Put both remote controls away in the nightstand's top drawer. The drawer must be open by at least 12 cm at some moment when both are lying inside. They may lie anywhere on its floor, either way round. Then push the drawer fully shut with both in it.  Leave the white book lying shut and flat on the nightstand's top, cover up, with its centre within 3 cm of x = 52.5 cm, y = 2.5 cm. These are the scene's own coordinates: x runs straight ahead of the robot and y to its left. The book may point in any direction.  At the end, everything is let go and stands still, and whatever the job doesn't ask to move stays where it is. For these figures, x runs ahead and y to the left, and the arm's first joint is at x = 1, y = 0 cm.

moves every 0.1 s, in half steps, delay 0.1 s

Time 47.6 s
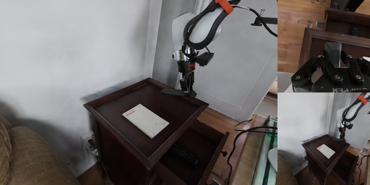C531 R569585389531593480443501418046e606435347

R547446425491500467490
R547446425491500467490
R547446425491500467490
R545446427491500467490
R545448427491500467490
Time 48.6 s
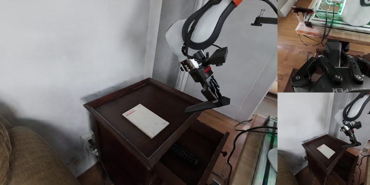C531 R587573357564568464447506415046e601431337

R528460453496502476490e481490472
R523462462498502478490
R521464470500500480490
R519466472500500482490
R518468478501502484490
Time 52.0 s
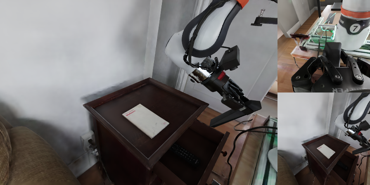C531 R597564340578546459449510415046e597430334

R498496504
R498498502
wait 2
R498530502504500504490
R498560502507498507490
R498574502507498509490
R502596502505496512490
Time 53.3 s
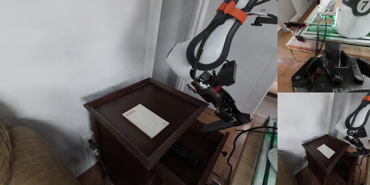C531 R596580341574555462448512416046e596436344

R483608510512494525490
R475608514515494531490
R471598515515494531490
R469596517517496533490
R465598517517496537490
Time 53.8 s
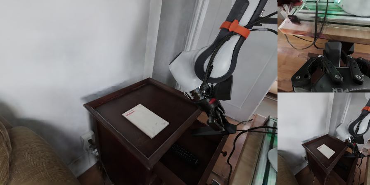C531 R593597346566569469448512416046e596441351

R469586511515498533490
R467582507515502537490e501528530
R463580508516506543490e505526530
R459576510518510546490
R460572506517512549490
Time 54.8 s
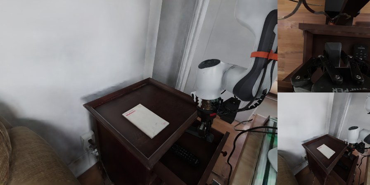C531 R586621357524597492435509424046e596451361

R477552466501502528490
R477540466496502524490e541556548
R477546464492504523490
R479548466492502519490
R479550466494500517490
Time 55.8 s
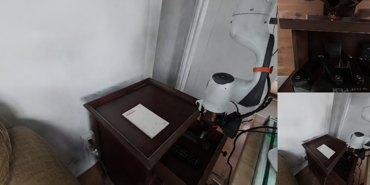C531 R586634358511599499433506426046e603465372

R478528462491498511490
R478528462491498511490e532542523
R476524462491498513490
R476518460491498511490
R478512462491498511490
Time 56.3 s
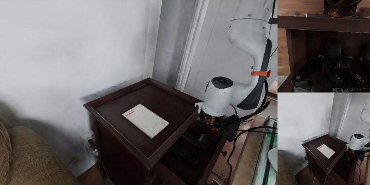C531 R585637357510600499433506426046e605469374

R478508462491498511490
R476506462491498511490
R476506462491498511490
R478506462491498511490
R478506462491498511490
R478506462491498511490
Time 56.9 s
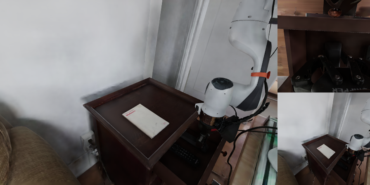C531 R585638357510600499432506427046e606470375

R478504462491498511490
R478504462491498511490
R478504462491498511490
R478504462491498509490
R478504462491498509490
R478504462491498509490
R478504462491498509490
R478504460491498509490
R481504464491498509490
R487502473493498507490
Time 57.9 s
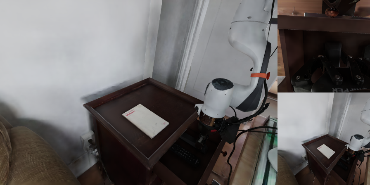C531 R584638356508600498433504426046e606470375

R492500481495500507490
R492498483495500507490
R492498483495500507490
R493498485494500505490
R493498485494500505490
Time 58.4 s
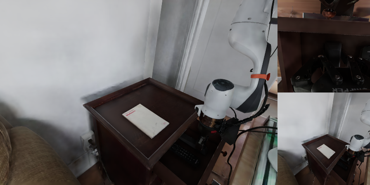C531 R584639355507600498433503426046e607471375

R493498485494500505490
R493498485494500505490
R493498485494500505516
R493498485494500505516
R493498485494500505516
R495500488496498504510
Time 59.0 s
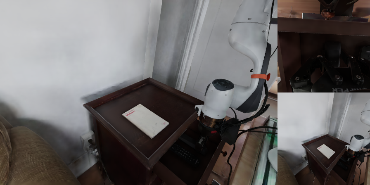C531 R583639354507600497433502426056e607471376

R497500492
R500500496
hold
hold
hold
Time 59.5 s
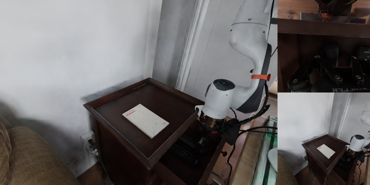C531 R583639353505600496433500426062e608472376

hold
hold
hold
R500454498502504498500
R500408498505508493500
R501364492506508483479
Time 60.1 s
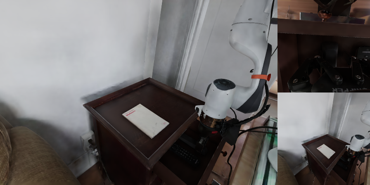C531 R582637352505600495433499426062e607470374

R503330490508506475479
R505358493508500477461
R505368469507498471471
R511380441503500464481
R520412414496502460479
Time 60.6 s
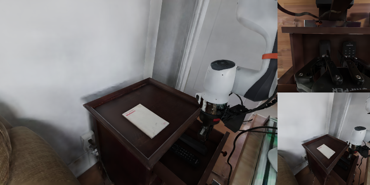C531 R579618349515599494430506429024e597450360

R531434401494500458488e471430408
R534454394492500461490
R535470424493498471500
R540482432493500472500
R542490432493500472500
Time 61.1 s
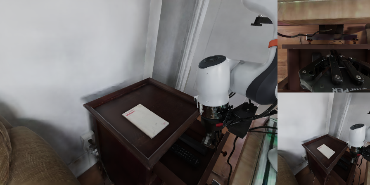C531 R579610331532594487430515430007e591441349

R542504436496500476500
R537518442496500480500
R531534461501500484500
R528550479503500488500
R522560496505498491500
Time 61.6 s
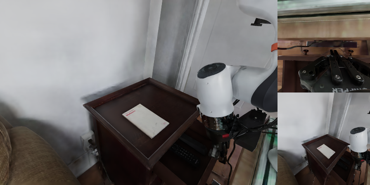C531 R584612321540591485432518429007e585444350

R514568503504500496500
R497556514511498505500
R484544526517496512500
R464528544524494520500
R447516559530494525500
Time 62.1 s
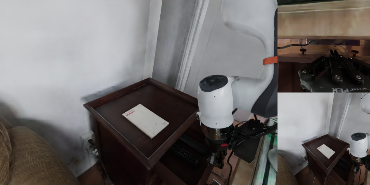C531 R583619322536593491432519429007e579452354

R429510577535492529500
R414508590539492532500
R407506599544490536500
R405504603548490536500
R407508599550490538500
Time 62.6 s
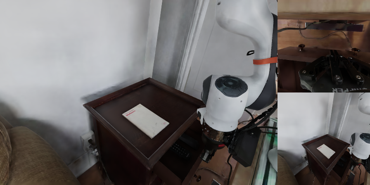C531 R573622332516598512433519428007e576453352

R412510595550490538500
R418518588550490538500
R425526581550490536500
R430536573545490530500
R439540562536492525500
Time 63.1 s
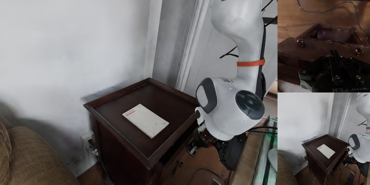C531 R560624346492592539433524430007e574455354

R452534545526494516500
R454532540521494512500
R456526540521494510500
R458522540521494510500
R459520538519494510500
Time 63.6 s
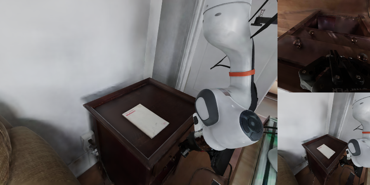C531 R555629350485587548433526430007e571462357

R465516533517496508500
R469512533515496507500
R471508535513496505500
R471506535513496505500
R471504539513496507500
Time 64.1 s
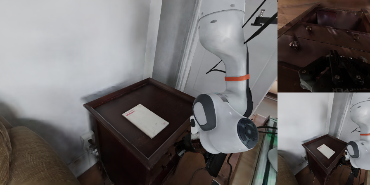C531 R552632352481584551433527431007e569466358

R473504537513496505500
R475502536514496505500
R475500536514496505500
R475500536513498505500e492508499
R475498536512498503500e492506497
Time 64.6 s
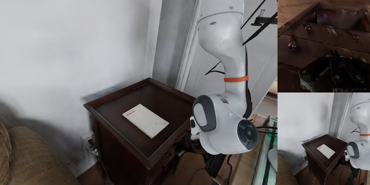C531 R551633352479583551433526430007e569467359

R475498536512498503500
R475498536512498503500
R475498536512498503500
R475498536512498503500
R496486518506500495500
R516474499497504488500
R533464483492506483500
R549436469481510472500
R563408462475512464500
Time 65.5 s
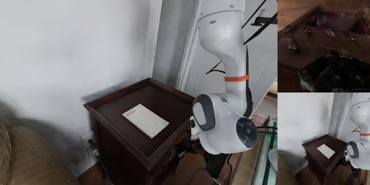C531 R554632348486587546432526431007e571463357

R559376464470512463500
R552352471469512465500
R529332483469510469520
R511320491470508475520
R506360501483504486534
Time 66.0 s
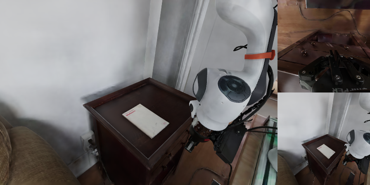C531 R560612341510597523432524431020e580445346

R490368505483494488524e583388360
R482372502481484486515
R468400503481468488510e561428380
R452422504483454492505e544450408
R444446507486444495507e525470441
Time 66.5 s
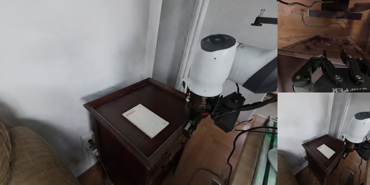C531 R555597341515598513437520425047e589431331

R443468509490440499500
R445486509492440499506
R443498509492444499500
R437506510490444499506
R432512508488446499500
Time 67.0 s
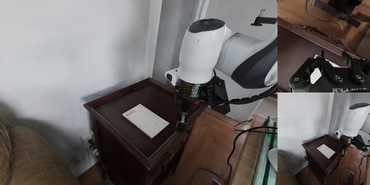C531 R543591343510599514470516406055e591428326

R430514507488446499507
R430516505486446497500
R430518505486446497506
R430518507488446497500
R430518507488446497506
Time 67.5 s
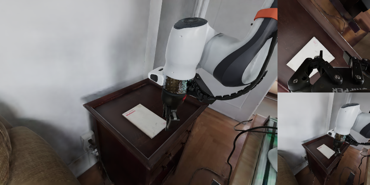C531 R529591345503599510508510401065e588432333

R432518506489446495500
R432518508489446495506
R432518508489446495500
R432518506489444495506
R432518506489444495500
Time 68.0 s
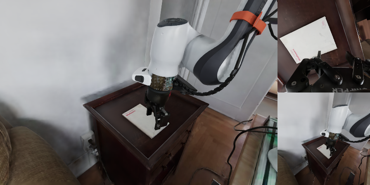C531 R516593347499600506542506409072e585437341

R432524504489444493506
R432530504489446493500
R450546501489460493500
R468556497491474493500
R483560494493484493500
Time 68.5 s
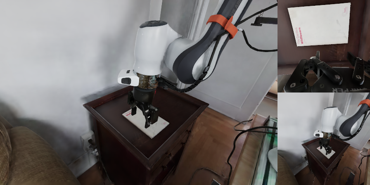C531 R506595349497600503565504424079e583444348

R492556497495488494500
R496550498499490494500
R496540500501492494500
R494534501502492496500
R494532501502494496500
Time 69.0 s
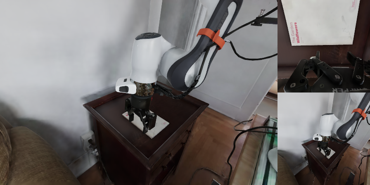C531 R505603348498600499569500428079e580451354

R494530501502494496500
R494530501502494496500
R494526501502494496500
R496520500502496496500
R496516500
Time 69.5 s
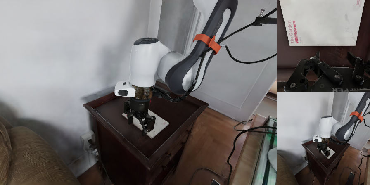C531 R504606348499600498570500428079e578454355

R498512502504496498500
R498510502504496498500
R500510500504496496500
R498510500
R498510500
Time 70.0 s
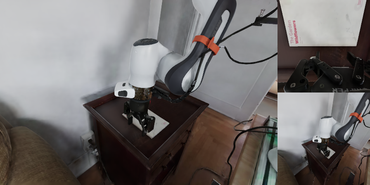C531 R504607349499600499570500429079e578454355

R500510500
R500510500
R500510500
R500510500
R500510500
R500508500
R500506500
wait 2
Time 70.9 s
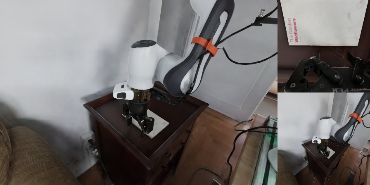C531 R503608348500600500571500430079e576454355

hold
hold
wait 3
R496500502
R492500505
R492504505
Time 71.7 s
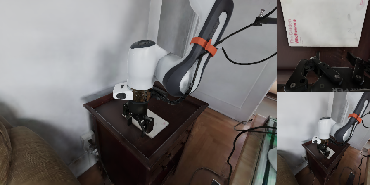C531 R504608349501600500571500430079e576455355

R494506503
R496508500
R498510498
R498512500
R498512500
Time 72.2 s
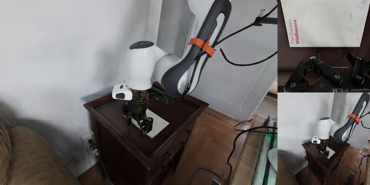C531 R503609349501600500570499429079e576456355

R498512500
R496512500
R496510500
R496510502
R496510502
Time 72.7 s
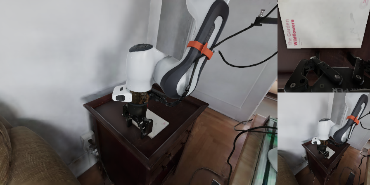C531 R503611349501600499570499429079e575457356

R496512502
R496516502
R500500500500500500500
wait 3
R506502503500496500500
R513506509500490502500
R517506512500486502500
R524506516500482502500
R528508519500482502500
R532512519500482504500
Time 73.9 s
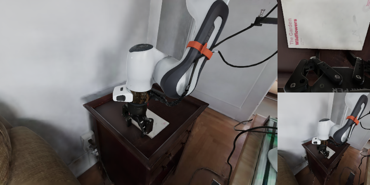C531 R504611351501600500575499434079e575457356

R536514517500482502500
R540512518500478502500e521500514
R544510522500476502500
R548506522498482502500
R550506519498484500500
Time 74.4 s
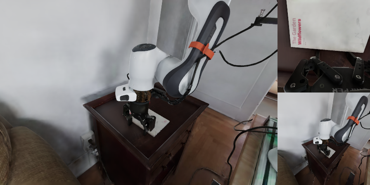C531 R506611354500600501581500442079e577457357

R550504519498484500500
R550502517498482500500
R550502517500482500500
R550496515500484500500
R548494516500484498500
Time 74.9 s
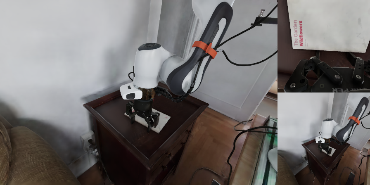C531 R509611357499600500586500449079e580457359

R548492516500482498500
R546496516500482498500
R543498514500482500500
R542498514500484500500
R542498514502484500500
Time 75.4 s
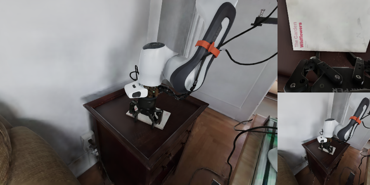C531 R513611361499600499590500457079e583456360

R542496516502484498500
R542494518502482498500
R542498518500482498500
R542498520500482498500
R542494522500480498500e528488503
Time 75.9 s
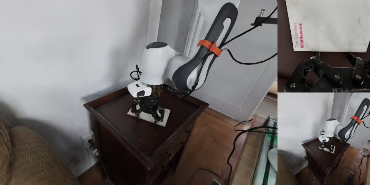C531 R515611363500600500593500463079e586456361

R545496526500478498500
R542492524500482500500
R540494520500484500500
R536498517500484500500
R532500515500484500500
